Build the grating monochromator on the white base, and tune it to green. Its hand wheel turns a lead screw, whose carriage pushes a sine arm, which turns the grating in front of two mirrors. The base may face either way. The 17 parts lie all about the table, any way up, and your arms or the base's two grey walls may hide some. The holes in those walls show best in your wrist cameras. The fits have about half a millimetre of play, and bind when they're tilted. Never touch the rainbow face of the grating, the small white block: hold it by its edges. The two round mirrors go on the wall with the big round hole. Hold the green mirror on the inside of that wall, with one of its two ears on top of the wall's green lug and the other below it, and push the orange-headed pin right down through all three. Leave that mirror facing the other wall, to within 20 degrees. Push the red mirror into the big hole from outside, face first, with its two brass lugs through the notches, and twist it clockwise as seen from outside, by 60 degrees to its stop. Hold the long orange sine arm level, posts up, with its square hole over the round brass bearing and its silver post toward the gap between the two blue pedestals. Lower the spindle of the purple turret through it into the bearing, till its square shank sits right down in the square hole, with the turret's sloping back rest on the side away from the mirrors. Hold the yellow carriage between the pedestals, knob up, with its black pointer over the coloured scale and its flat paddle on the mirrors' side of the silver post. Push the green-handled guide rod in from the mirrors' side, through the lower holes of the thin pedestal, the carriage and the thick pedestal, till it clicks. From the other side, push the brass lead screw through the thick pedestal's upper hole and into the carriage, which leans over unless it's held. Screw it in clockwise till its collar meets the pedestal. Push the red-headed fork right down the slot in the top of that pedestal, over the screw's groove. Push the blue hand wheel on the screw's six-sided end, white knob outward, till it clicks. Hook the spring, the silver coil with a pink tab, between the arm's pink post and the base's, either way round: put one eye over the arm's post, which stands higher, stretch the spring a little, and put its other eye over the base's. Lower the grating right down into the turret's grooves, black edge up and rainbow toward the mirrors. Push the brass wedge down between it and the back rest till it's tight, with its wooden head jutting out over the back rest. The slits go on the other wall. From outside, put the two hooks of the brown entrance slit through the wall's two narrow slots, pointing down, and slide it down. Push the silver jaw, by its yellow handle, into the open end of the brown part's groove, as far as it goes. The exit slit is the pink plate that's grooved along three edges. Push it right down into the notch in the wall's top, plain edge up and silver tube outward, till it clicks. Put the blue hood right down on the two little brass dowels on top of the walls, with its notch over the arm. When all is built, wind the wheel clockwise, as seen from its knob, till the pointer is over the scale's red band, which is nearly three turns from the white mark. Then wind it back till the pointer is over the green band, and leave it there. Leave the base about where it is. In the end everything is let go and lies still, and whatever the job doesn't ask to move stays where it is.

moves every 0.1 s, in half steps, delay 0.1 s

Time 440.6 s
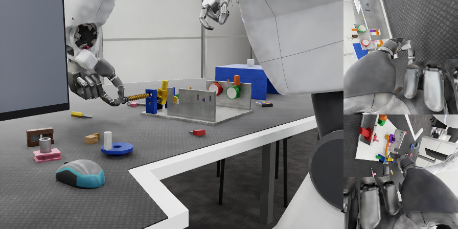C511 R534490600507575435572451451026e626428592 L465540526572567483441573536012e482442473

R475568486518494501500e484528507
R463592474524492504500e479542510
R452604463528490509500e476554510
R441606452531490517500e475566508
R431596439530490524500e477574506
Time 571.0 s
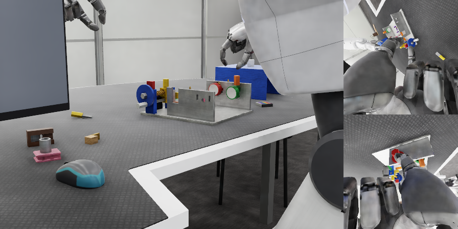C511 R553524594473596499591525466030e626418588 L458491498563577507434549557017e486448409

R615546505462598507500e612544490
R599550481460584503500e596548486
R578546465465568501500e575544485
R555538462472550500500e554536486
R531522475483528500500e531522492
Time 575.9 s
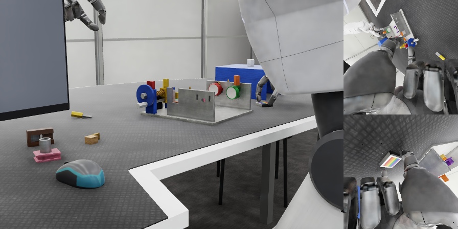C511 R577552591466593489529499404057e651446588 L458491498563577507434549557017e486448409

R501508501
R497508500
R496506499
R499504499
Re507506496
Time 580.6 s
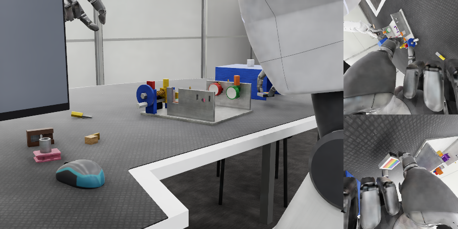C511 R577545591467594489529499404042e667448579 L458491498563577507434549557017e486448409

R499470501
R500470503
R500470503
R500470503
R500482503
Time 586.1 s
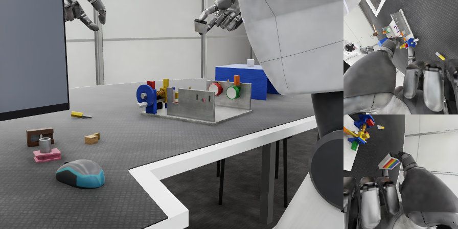C511 R523490590423544453494422438042e641430590 L458491498563577507434549557017e486448409

R458478486480520491490e446462500
R460482483480518491490e446462497
R465484481480518491490e448462493
R468484479482520490490e451464490
R470486476483518489490e451466487
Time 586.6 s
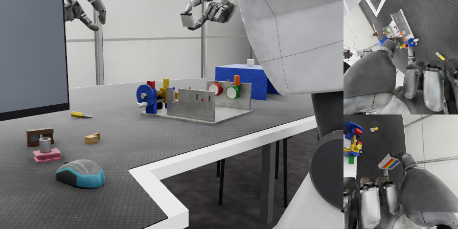C511 R513486587418541459477412458042e627420589 L458491498563577507434549557017e486448409

R472488474484516487490e452466486
R476490473484518487490e455468483
R479490470484516487490e459470481
R480492472486514489490e460472480
R483494469486514489490e463474480
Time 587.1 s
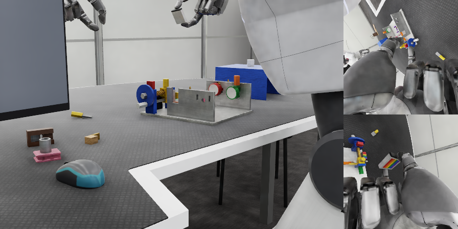C511 R507484579418545466460411479042e614411585 L458491498563577507434549557017e486448409

R486494472489514489490e466476480
R487494470490512490490e469478480
R489496472490510490490e472480480
R492496475493510490490e473484482
R494498475493510490490e477486483
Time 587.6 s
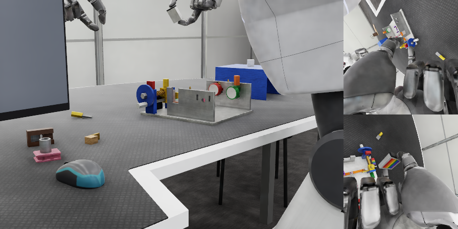C511 R505483572419550470450414492042e606406580 L458491498563577507434549557017e486448409

R496498479493508493490e482488484
R494498483494506494490e484490487
R496498487497504494490e487492490
R499498490e492494491
R500498494499502499490e496496496
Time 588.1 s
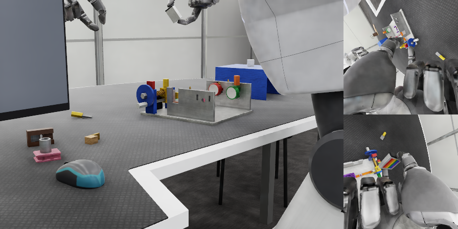C511 R504483567420554472444417499042e602403577 L458491498563577507434549557017e486448409

Re499498499
hold
hold
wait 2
R496538501e484514504
R493622504e449548514
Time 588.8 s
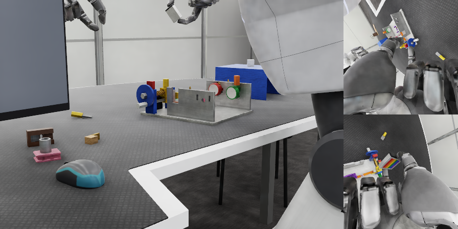C511 R504485567420554473444417500042e600404576 L458491498563577507434549557017e486448409

R500680500e429576517
R509646494e443566511
R506562494e476528504
R500512497
hold
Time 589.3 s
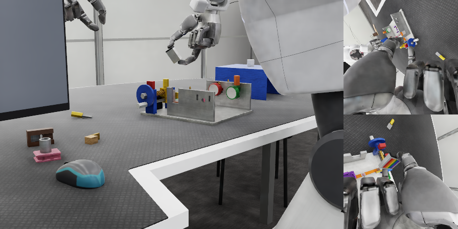C511 R504513567420554473444417500042e590415579 L458491498563577507434549557017e486448409

hold
hold
L506502509501502499536
L511504520503502497536
L513504524506500497519
L513506524506500497500
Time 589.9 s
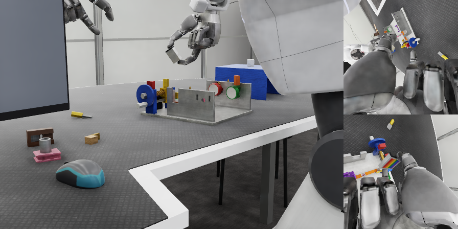C511 R504513567420554473444417500042e590415579 L459491501564576508435548558050e485448410

L513506524504500496500
L513506524504500496500
L513506524506502497500
L513508524506502497500
L511506520
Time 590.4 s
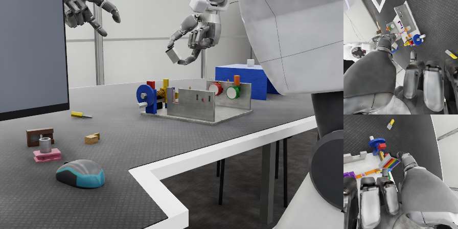C511 R504513567420554473444417500042e590415579 L462493507566574512436547561052e484449412

L511506520503500497500
L513506524504500496500
L514506526504500496500
L511506525506500497500e493494513
L513506524506500497500e493494513
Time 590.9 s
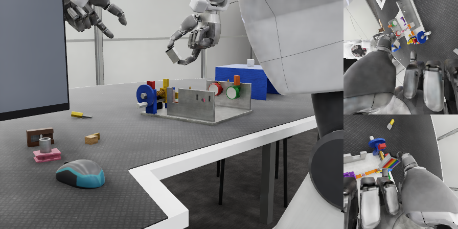C511 R504513567420554473444417500042e590415579 L465495513568572514438547563052e483451415

L511502525506500497500
L513506524504502496500
L513506524504502496500
L514506526
L513506524506500497500
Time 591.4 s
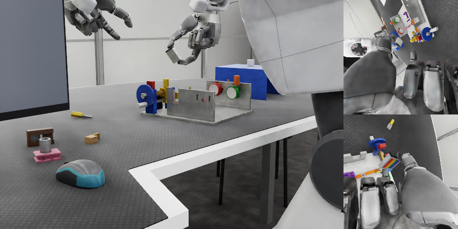C511 R504513567420554473444417500042e590415579 L469496520571569517440546565052e481451419

L513506524506500497500
L514506526504500496500
L514506526504500496500
L513506524506500497500
L511506523506502497500
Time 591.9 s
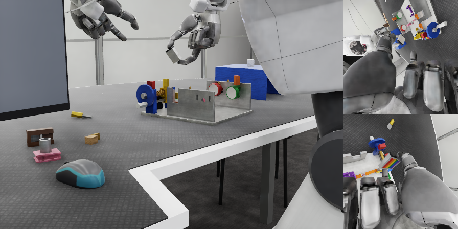C511 R504513567420554473444417500042e590415579 L472497526572566520441544567052e480453422

L513506524504502496500
L514506526504500496500
L514506526506500497500
L513506524506500497500
L514506523
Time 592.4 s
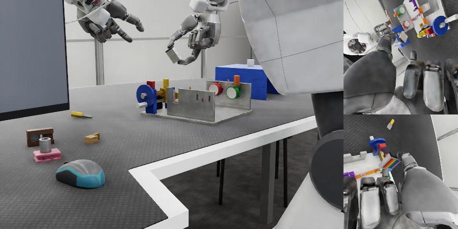C511 R504513567420554473444417500042e590415579 L475499533574563523443543570052e480455426

L514506523504502496500
L513506524504502496500
L513506524504500496500
L514506526506500497500
L514506526506500497500
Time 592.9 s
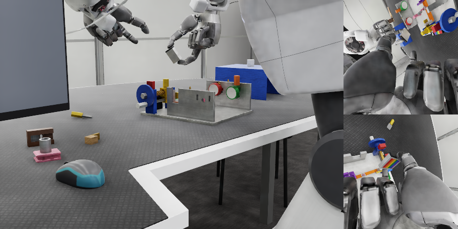C511 R504513567420554473444417500042e590415579 L478500539577559525444542572052e479457431

L513506524504500496500
L513506524504502496500
L513506524506502497500
L513506524506500497500
L514506523506500497500
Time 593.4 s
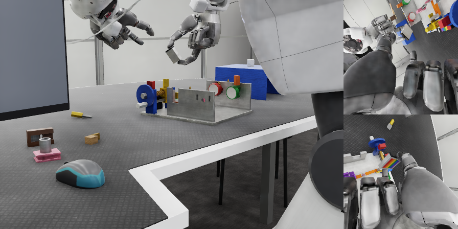C511 R504513567420554473444417500042e590415579 L482502545578556527446540574052e479459435

L514506523
L513506521503500497500
L511504517504500496500
L510504516
L508504514503502497500
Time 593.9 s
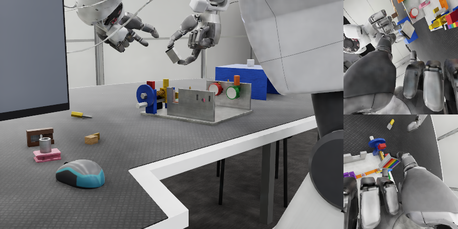C511 R504513567420554473444417500042e590415579 L485503551580553529447538576052e479462439

L508504514504502499500
L507504513504500499500
L506502509
L506504506
L507504504
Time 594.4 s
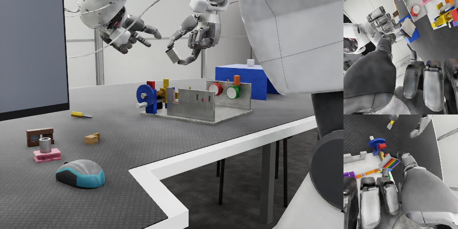C511 R504513567420554473444417500042e590415579 L486504554581551530448537577052e479463442

L508504506
L507504504
L507504504
L507506504
L507506504
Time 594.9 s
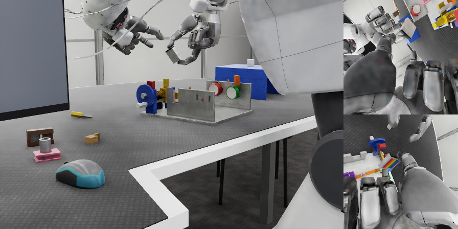C511 R504513567420554473444417500042e590415579 L488504555581551530448537577052e479464442

L507504504
L507504504
L507506504
L507506504
L507504504
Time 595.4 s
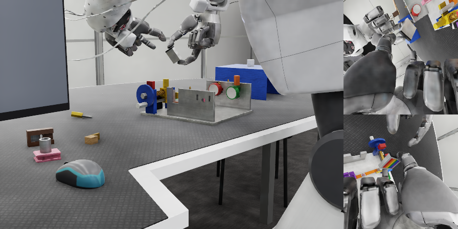C511 R504513567420554473444417500042e590415579 L490506556581551530448537577052e479464443

L506504503
hold
hold
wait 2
L507504501
L513508504
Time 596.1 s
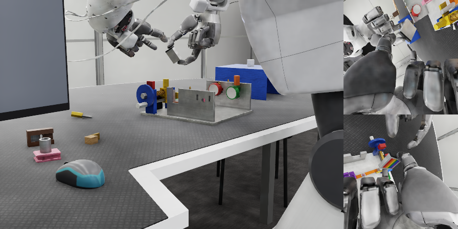C511 R504513567420554473444417500042e590415579 L491506557581551530448537577052e480465444

L514508506
L513508507501502499500
L511506506
L510506504
L510506504
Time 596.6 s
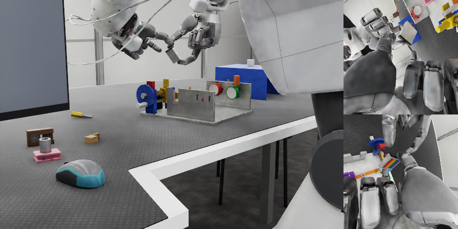C511 R504513567420554473444417500042e590415579 L494508558581550529449537578052e480466445

L510506504
L508504503
L507504501
L504504501
L506504503
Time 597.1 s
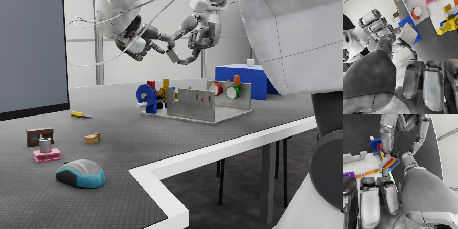C511 R504513567420554473444417500042e590415579 L496509559581550529449537578052e480467446

L507504501
L507504501
L506504503
L504502501
L504502501
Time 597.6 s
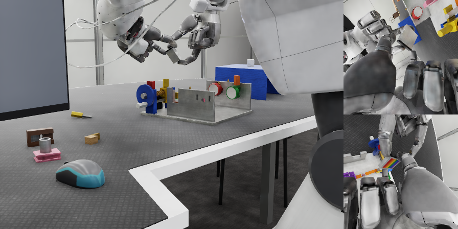C511 R504513567420554473444417500042e590415579 L498510559581550529449537578052e481467446

L506504503
L507506501
L507504501
L504502501
hold
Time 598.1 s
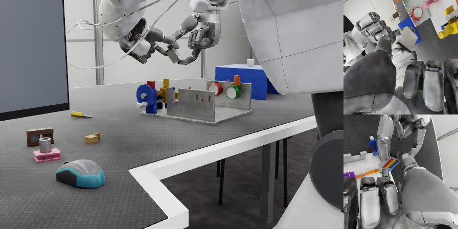C511 R504513567420554473444417500042e590415579 L499511560581550529449537578052e481468446

hold
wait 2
L500500500500502500472
L500500500500502500472
L500500500500500500489
L500500500499500501492
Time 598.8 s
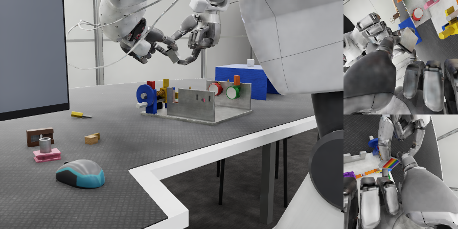C511 R504513567420554473444417500042e590415579 L500511560581550529450537578037e481468447

L499500499500500500492
L499500499500500500492
hold
hold
hold
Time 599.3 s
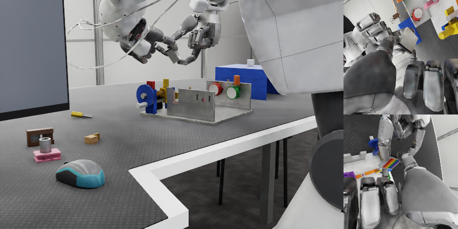C511 R504513567420554473444417500041e590415579 L500511560581551529450537578037e481468447

hold
R500500500500500500520
R500500500500500500520
R500500500500500500512
hold
hold
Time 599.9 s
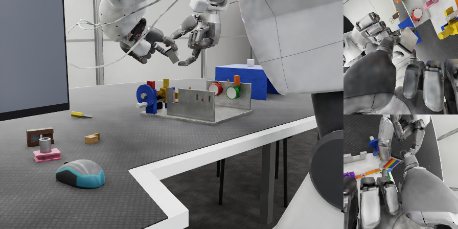C511 R504513566420554473444417500055e590415579 L500511560581551529449537578037e481468446

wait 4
R503488503
R506476503
R506472503
R506472503e507468484
R506472503e506464480
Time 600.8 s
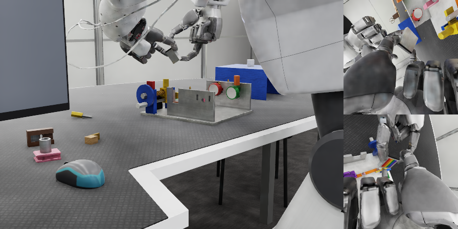C511 R505509567420554473444417500055e592412578 L500511560581551529449537578037e481468446

R506472503
R504484501
R504484501
R506476503e507474484
R506472503e509470480
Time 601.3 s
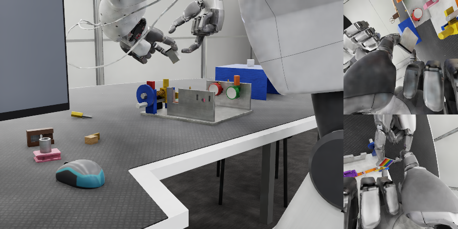C511 R506503567420554473444417500055e594406576 L500511560581551529449537578037e481468446

R504472501
R506472503
R506472503
R504484501
R504484501
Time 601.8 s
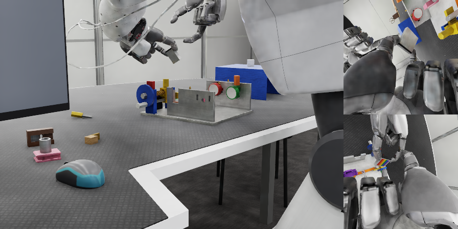C511 R508496568420554473444417500055e597401573 L500511560581551529449537578037e481468446

R506476503e510480487
R506472503e513478484
R506472503
R506472503
R506472503
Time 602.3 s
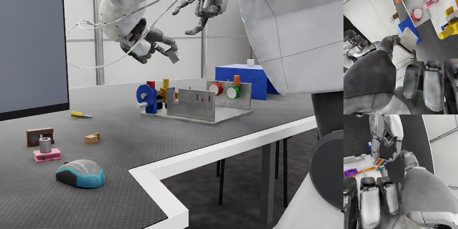C511 R509489568420554473444417500055e601397570 L500511560581551529449537578037e481468446

R504484501
R504484501
R506476503
R506472503
R506472503
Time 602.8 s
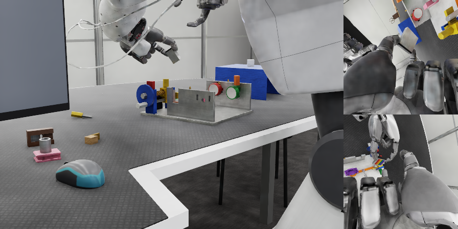C511 R510483569420554473444417500055e604394569 L500511560581551529449537578037e481468446

R506472503e523498506
R506472503e521500507
R504484501
R501496501
hold
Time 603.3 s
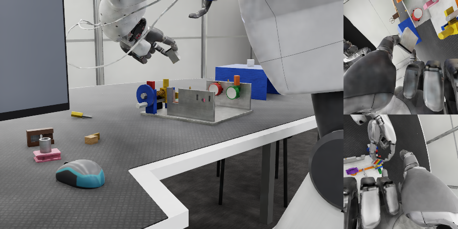C511 R512478569420554473444417500055e608393569 L500511560581551529449537578037e481468446

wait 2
R499498501e501500501
R493496504503496503500e500502503
R486494508506494509500e501504504
R480488511508490511500e503506508
R474484517513486516500e503508511
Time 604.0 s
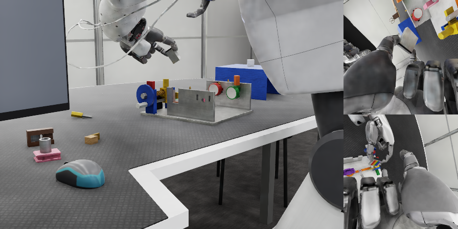C511 R509477571419552471447415496055e608394570 L500511560581551529449537578037e481468446

R469480520513484518500e504510513
R466476523515482521500e503512514
R463472522518480524500e504514516
R463470522520478526500e506516517
R463466522521476527500e506518520
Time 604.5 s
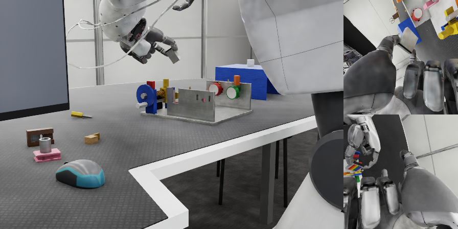C511 R500470576416540464467409475055e609397574 L500511560581551529449537578037e481468446

R465464521523474528500e506520520
R467462518525472528500e507522521
R472462517527470530500e507524521
R476464515527470530500e508524520
R482466513527468527500e508526520
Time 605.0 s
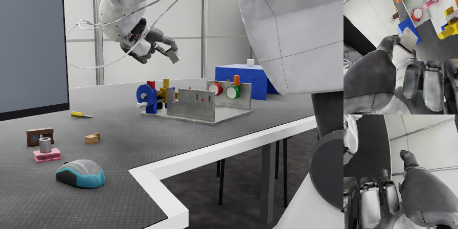C511 R491459581418528450502414449055e611403579 L500511560581551529449537578037e481468446

R489470511528468526500e510526521
R496478510528468523500e511528520
R503484508528466520500e511528520
R511492509528464520500e513528518
R520502509528466517500e514528517
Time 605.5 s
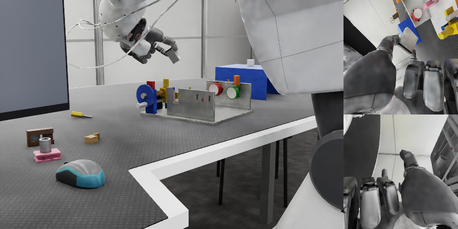C511 R489451582432528432538434435055e614410584 L500511560581551529449537578037e481468446

R527512510528468511500e514530517
R531520511527466507500e514530517
R537528514527468504500e514530514
R544536519525470500500e516528513
R548544523524470496500e516526513
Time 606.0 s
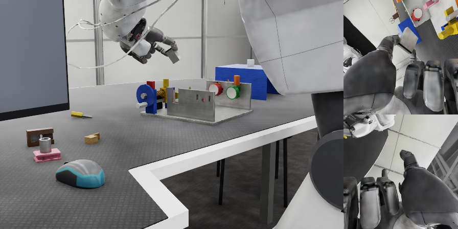C511 R497456583453542423563456437055e618417588 L500511560581551529449537578037e481468446

R552548524523472494500e516526510
R555552527521476490500e517526509
R556554528518478487500e517524509
R558554530517480486500e516522507
R561552533516482484500e516522507
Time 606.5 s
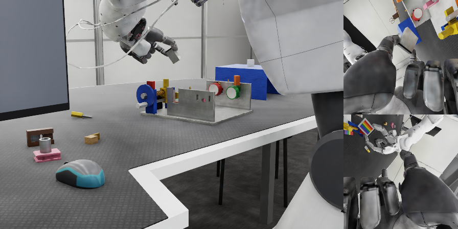C511 R511470588476561425574461445055e622424591 L500511560581551529449537578037e481468446

R561550533514484483500e514520506
R556546531511486483500e513518504
R554542528510488484500e511516503
R551538528510492484500e511514503
R545532526507494484500e510512501
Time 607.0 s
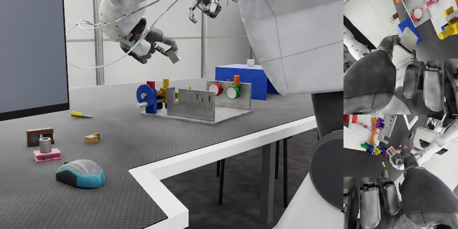C511 R526483596497572431575456451055e626429592 L500511560581551529449537578037e481468446

R540526520504494487500e507510501
R531520517504496490500e507508501
R521512513504498493500e506506500
R511506506e503504500
R504504501e500502500
